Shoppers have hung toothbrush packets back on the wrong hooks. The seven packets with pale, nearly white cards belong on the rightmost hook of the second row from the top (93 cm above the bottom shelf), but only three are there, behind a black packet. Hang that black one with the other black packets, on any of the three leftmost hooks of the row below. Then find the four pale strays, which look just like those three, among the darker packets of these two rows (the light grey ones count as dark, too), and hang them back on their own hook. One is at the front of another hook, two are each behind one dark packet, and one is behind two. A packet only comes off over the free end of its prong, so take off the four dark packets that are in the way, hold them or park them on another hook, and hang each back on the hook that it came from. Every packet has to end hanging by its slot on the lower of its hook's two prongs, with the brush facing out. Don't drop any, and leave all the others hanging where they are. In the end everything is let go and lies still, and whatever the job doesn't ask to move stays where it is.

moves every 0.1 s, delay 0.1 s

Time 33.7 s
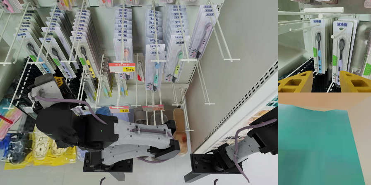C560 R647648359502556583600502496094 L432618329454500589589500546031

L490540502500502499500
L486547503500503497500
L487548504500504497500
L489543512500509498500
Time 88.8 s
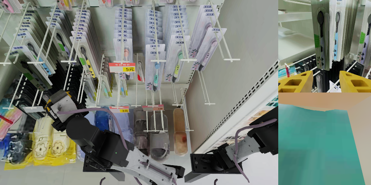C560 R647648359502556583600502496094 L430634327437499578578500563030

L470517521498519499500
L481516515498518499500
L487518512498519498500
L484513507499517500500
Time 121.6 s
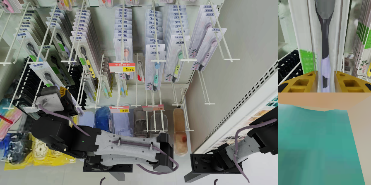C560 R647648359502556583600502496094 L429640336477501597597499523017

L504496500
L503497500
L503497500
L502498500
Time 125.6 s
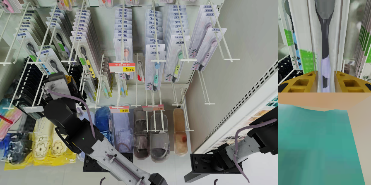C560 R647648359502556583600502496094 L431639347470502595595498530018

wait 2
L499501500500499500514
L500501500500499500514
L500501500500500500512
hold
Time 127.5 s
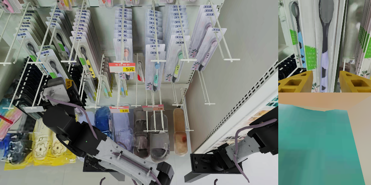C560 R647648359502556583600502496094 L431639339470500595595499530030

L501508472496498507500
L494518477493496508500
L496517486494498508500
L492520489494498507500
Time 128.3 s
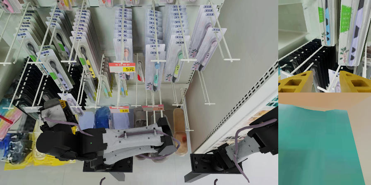C560 R647648359502556583600502496094 L422651326454508588589506546030

L485531489493497503500
L483537487492497503500
L488528490494498503500
L493530493494499500500
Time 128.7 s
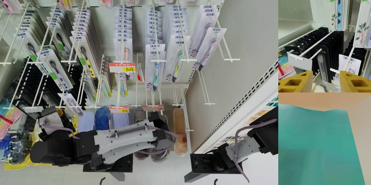C560 R647648359502556583600502496094 L417663322450514586587507549030

L497535495494500498500
L496541495495500495500
L496533495495499498500
L503525501496502498500
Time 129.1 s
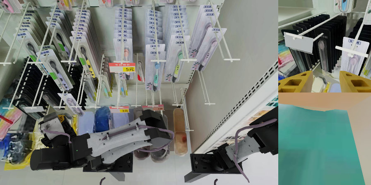C560 R647648359502556583600502496094 L416673321452520585587504549030

L509520506496504498500
L511518508497505498500
L510516508497505498500
L509513507498505498500
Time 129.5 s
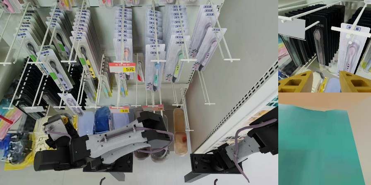C560 R647648359502556583600502496094 L418679323455524586589502546030

L508511506499504499500
L507509506499504499500
L507508506499504499500
L506507505499503499500
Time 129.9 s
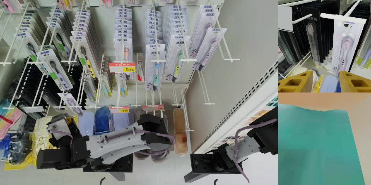C560 R647648359502556583600502496094 L420682324459526587591500543030

L506507505499503499500
L505505504
L503503502
L502501501
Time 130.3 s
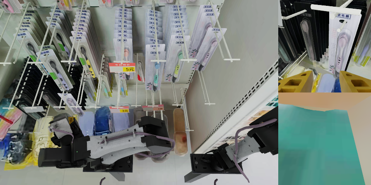C560 R647648359502556583600502496094 L421684325461527588591499541030

L502500501
L502500501
L502500501
L502501501
L502501501
L502500501
hold
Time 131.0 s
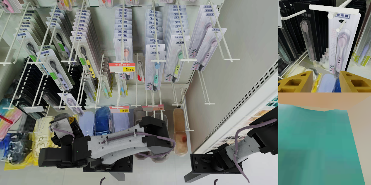C560 R647648359502556583600502496094 L422684325461527588591500541030

hold
hold
hold
L499506502501504503500
L498512504501508505500
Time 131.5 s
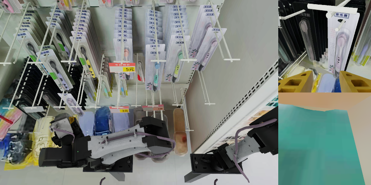C560 R647648359502556583600502496094 L422684326461527588592501540030

L498526506501512505500
L498534508501514505500
L500528507501512504500
L502528508501511502500
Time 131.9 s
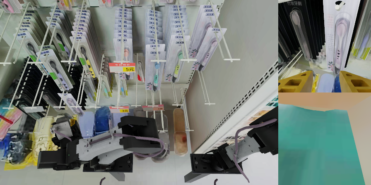C560 R647648359502556583600502496094 L421695328473526593596499528030

L502530510500512503500
L503527509500510500500
L503529510499507492500
L501531511498504487500
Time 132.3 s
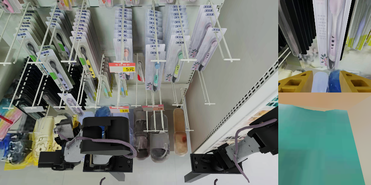C560 R647648359502556583600502496094 L421704331484527595599501516030

L501525515497501488500
L501516517496498490500
L500507518497497491500
L499506518499496490500
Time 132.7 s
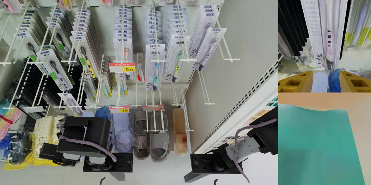C560 R647648359502556583600502496094 L421709338489528595599504510030

L499506518500499492500
L501507518500501493500
L500507511500500494500
L499506510499501494500
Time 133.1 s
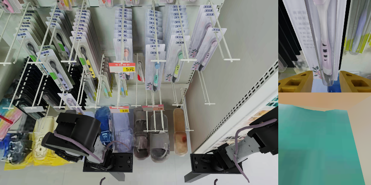C560 R647648359502556583600502496094 L422709344493526596600504506030

L498505509498502494500
L496502511499503497500
L492500508
L492500508500500500500
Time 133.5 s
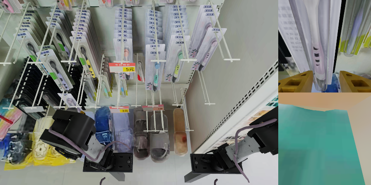C560 R647648359502556583600502496094 L424711346500527596600499501031

L491499509500501501500
L491499510499501500500
L490499510499501500500
L491500508
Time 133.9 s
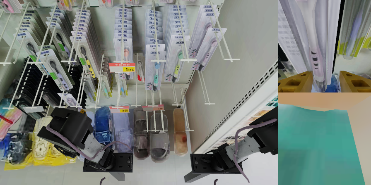C560 R647648359502556583600502496094 L424710349503527596600500497031

L491501505
L492501503
L491500502
L491499502
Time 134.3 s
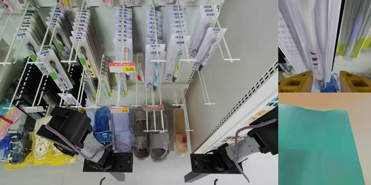C560 R647648359502556583600502496094 L424711349504528596600499496031

L491499502
L493500502
L495500501
L497500501
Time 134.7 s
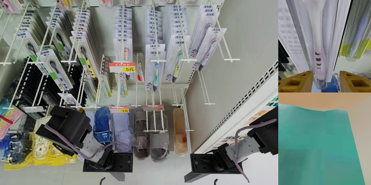C560 R647648359502556583600502496094 L422711350502528596600499498031

L498499501
hold
hold
hold
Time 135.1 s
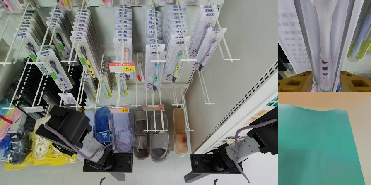C560 R647648359502556583600502496094 L421711350502528596600499499031

hold
L499500502501502501500
L497500505
L498499505
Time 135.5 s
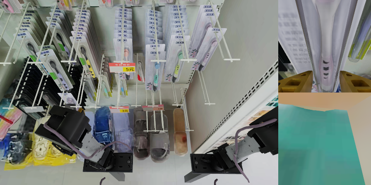C560 R647648359502556583600502496094 L420711351502528596600499498031

L500499503
hold
hold
hold
L501500500500501499469
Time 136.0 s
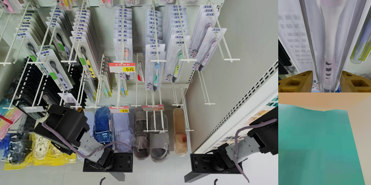C560 R647648359502556583600502496094 L420711351503528596600500497024

L501500500500501499469
L501500500500501499484
L502500500500501499484
L501500500500501500484
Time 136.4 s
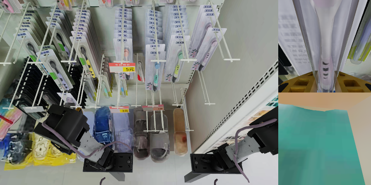C560 R647648359502556583600502496094 L420711351504528596600499497017

hold
hold
hold
hold
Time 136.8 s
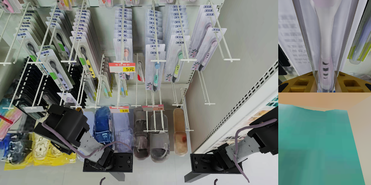C560 R647648359502556583600502496094 L420711351504528596600499496017

L505498496500501502490
L509496493500501503490
L510495487500502506490
L510494481501502508490
L506493473503500509490
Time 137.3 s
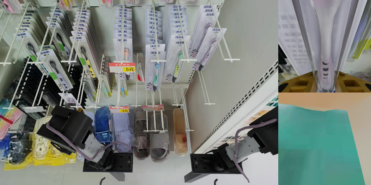C560 R647648359502556583600502496094 L423710348505530595600497495017

L505493468504498510490
L503494468504495508490
L501495470503493508490
L502496475503492507490
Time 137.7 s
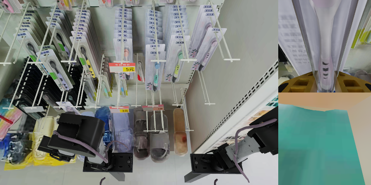C560 R647648359502556583600502496094 L423710338498530595600495504017

L502496479503492508490
L503493482503492505490
L505492484503491502490
L501484483503487502490
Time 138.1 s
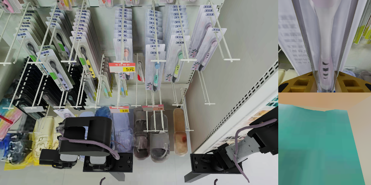C560 R647648359502556583600502496094 L422708330484529594598497517017

L498479482503483499490
L495473482502480498490
L492470482502478496490
L492469482500476494490
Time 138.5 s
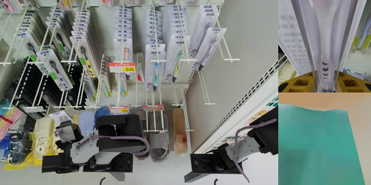C560 R647648359502556583600502496094 L421699325467528590594501534017

L490469482499475492490
L489464481497473494490
L489461481496472496490
L494461481497471497490
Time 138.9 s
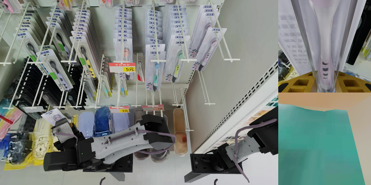C560 R647648359502556583600502496094 L420687321447531579583503555017

L498461481497470497490
L512456490499477499490
L523450496500483502490
L531449493501487503490
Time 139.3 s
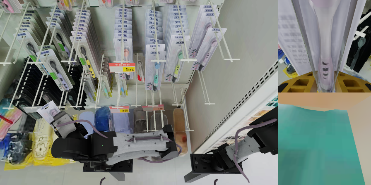C560 R647648359502556583600502496094 L426672321434532568573507567018

L533451485501485501490
L532457483502492501490
L536459492504505504490
L535470495505514501490
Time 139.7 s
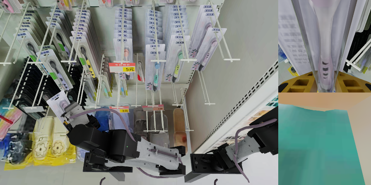C560 R647648359502556583600502496094 L442656320437530572577508564018

L526478491505511499490
L519482491506512499490
L517484493506512499490
L515486494506513498490
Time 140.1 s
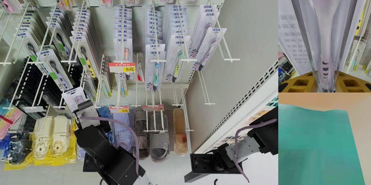C560 R647648359502556583600502496094 L452650320457526586590505543018

L514486494506514498490
L514488495506516497490
L513489495505516497490
L512489495505516497490
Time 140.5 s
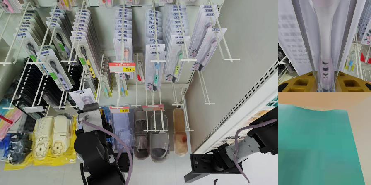C560 R647648359502556583600502496094 L460647319481524595598502519018

L511489495505516497490
L510490496505516496490
L510490496505516496490
L509489496505516496490
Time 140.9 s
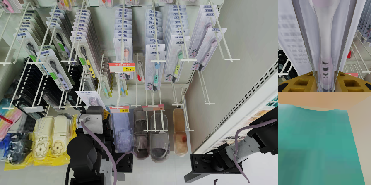C560 R647648359502556583600502496094 L467645317512522597599498488018

L509489496504517496490
L509490496504517495490
L508490497503516495490
L508491499502516495490
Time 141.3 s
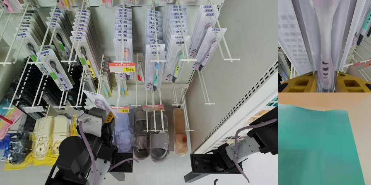C560 R647648359502556583600502496094 L472644315536520591593496464018

L508492500501516495490
L510492503500516495490
L511492505499515495490
L515493509497514495490
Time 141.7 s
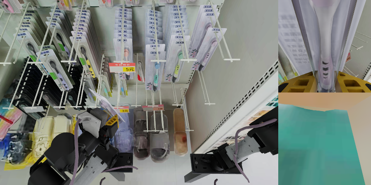C560 R647648359502556583600502496094 L479642313564518575577493436018

L519495512496513496490
L527496513497511497490
L533498513497509499490
L528503513497503501490
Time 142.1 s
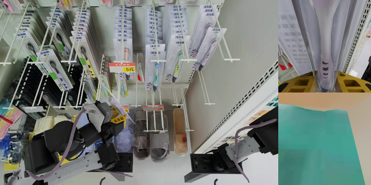C560 R647648359502556583600502496094 L487639313580517558560490421018

L530505514498498502490
L532503516499492501490
L538504515499492501490
L526507512499493502490
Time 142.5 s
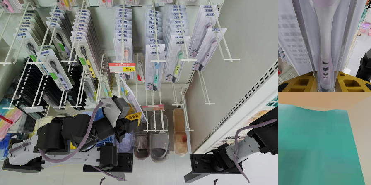C560 R647648359502556583600502496094 L500638315582517555557489419018

L527508508499492503490
L533504505499491501490
L540504507499486501490
L525507512500484501490
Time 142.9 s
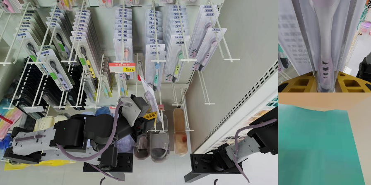C560 R647648359502556583600502496094 L514638315579521557560491421018

L522506511501483500490
L526502508501483499490
L535503505501482501490
L524502506501485500490
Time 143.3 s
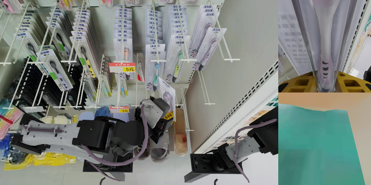C560 R647648359502556583600502496094 L524641315572524565568495427018

L521492508502483496490
L523487509503481494490
L532487509503479495490
L520493508502483496490
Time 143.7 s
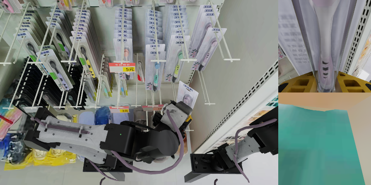C560 R647648359502556583600502496094 L536642315562524575577499436018

L519492510503484495490
L523485512503482493490
L532487513504480495490
L521493511504484496490
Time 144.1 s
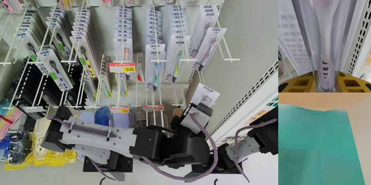C560 R647648359502556583600502496094 L549642316551522583585502447018

L519494517504486497490
L522490521504487498490
L530491523504487500490
L521496517504490501490
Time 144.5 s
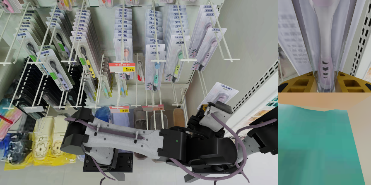C560 R647648359502556583600502496094 L557642320544521587589503454018

L512497522503493500490
L506495526503495498490
L504495527502496499490
L503502522501498500490
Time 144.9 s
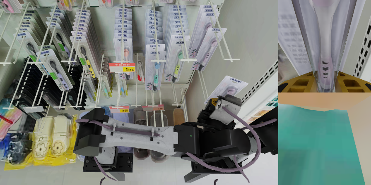C560 R647648359502556583600502496094 L562641327541518589591501458018

L503506519500499499490
L501508517500499498490
L499512513
L500512509500499499490
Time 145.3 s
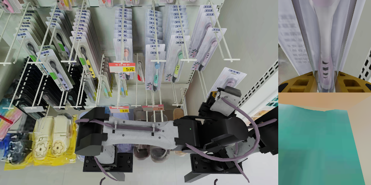C560 R647648359502556583600502496094 L563641331542518589590497457018

L503509508499499496490
L504509508499498495490
L504511509499498495490
L505513509499498496490
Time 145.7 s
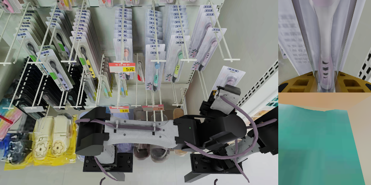C560 R647648359502556583600502496094 L565640331545515588589491456018

L502514508499498498490
L500512506
L498511506
L497510506499497500490
